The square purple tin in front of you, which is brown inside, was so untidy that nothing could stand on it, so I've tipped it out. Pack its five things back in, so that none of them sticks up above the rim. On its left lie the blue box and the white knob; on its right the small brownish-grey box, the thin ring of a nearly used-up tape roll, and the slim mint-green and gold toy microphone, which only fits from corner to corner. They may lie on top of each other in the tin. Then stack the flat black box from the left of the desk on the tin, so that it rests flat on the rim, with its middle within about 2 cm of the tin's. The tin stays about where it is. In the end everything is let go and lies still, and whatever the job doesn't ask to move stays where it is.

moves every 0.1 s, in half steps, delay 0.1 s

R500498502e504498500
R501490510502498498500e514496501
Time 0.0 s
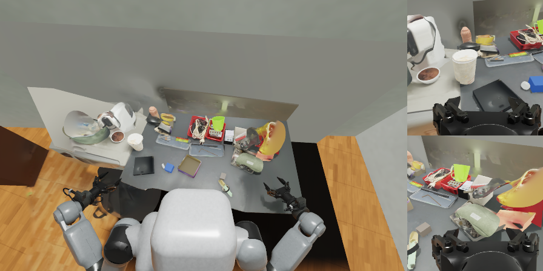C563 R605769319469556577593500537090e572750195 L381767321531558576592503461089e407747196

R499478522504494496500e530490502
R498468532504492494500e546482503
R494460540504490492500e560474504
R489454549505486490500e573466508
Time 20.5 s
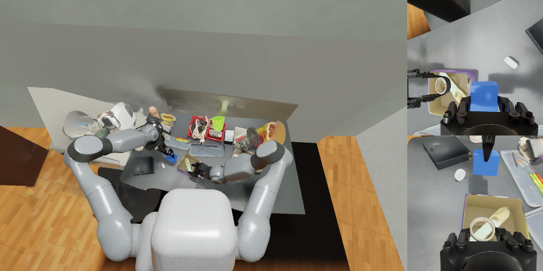C563 R484809345444578528535492593047e582676322 L455792359529595486415532542049e391662314

R493488512503466488490
R493490512503466488490
R491490513501466488490
R491492513501466488490
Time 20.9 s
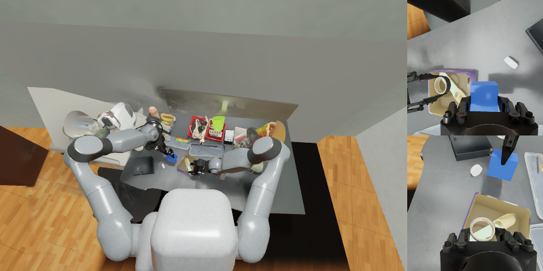C563 R483808344445582515513491599047e576669324 L455792359529595486415532542049e391662314

R491492515503466488490
R491494511503466486490
R489494509501466486490
R487494509501466488490e468496508
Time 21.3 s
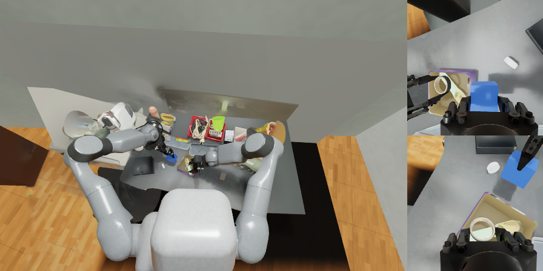C563 R483807344452588501488492599047e568664326 L455792359529595486415532542049e391662314

R487496511503466488490e476506507
R482496507501466490490
R480496505499466490490
R482496507502480494490
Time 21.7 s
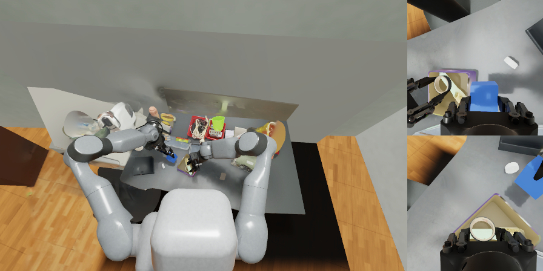C563 R483808343462592489463495593047e562663327 L455792359529595486415532542049e391662314

R487496509504494500490e500508502
R492496504e512510499
R492496500
R492496500
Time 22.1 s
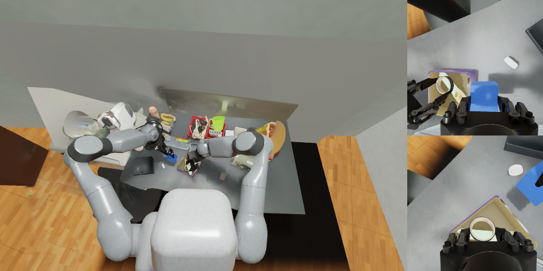C563 R482808345464593488458495591047e559664327 L455792359529595486415532542049e391662314

R492496500
R494498500
R496498500
hold
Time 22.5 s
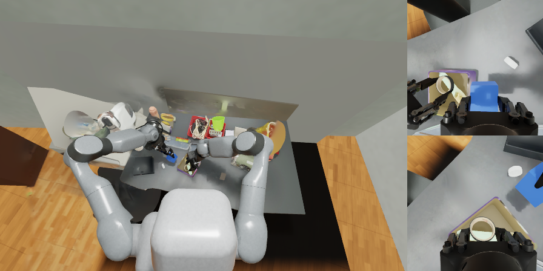C563 R481807345464592488458495591047e559664327 L455792359529595486415532542049e391662314

hold
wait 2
R498510498502500494490
R496520496505500490490
R492520492504500492490e498526504 Le527476510
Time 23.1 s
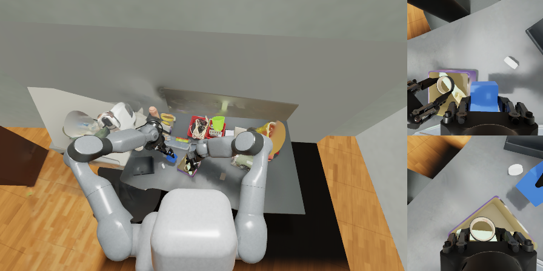C563 R481808345466593490458494591047e559665328 L455792359529595486415532542049e392662314

R495518490502498494490e514534503 Le537466514
R496514494 L494500502
R498512498 L496502500
R500506502500502500514 Le527478508
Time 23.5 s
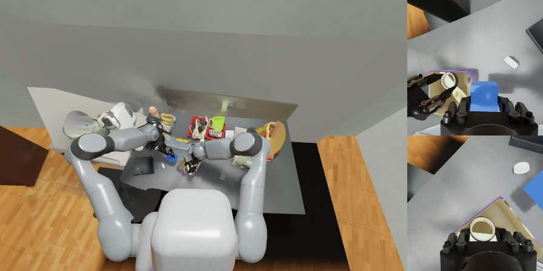C563 R480812343469595491457495590047e559669328 L455792359529595486415532542049e395658316

R500502504500502500507e514514499 Le529476510
R500500504500502500505e514512499 L496498504
L500498502
R504502504
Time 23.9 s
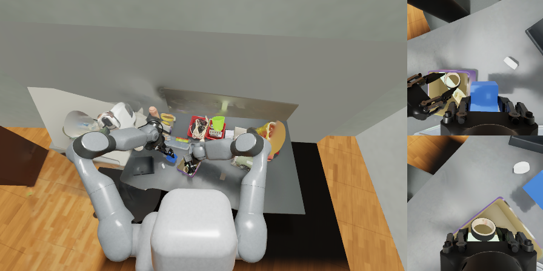C563 R480812343469595491457495590054e560671328 L454792359529595486415532542049e397657316

R502500504
hold
hold
R502484500
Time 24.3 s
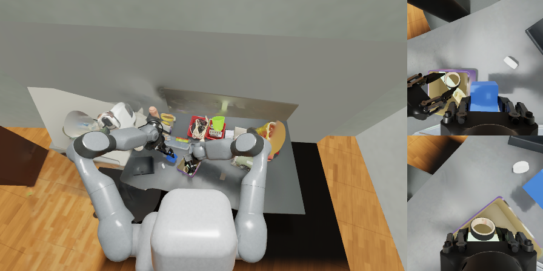C563 R480812343469595491458495590054e561670328 L454792359529595486415532542049e398656317

R502468500
R510446499500502500510 Le533478510
R520434497500506500510e555466481 Le543472511
R518440499502506502507e557476481 L494500500
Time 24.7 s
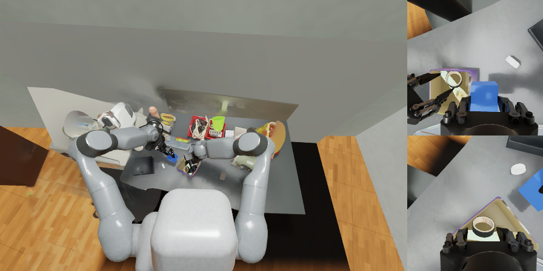C563 R482805343470595491459496591059e564666327 L455792359530595486415533542049e401654318

R534468494500514504500 L516502497
R559492488498520502500 L542502495e555482517
R575504483498524500500 L556502493e567480522
R577504483498524500500 L546500493
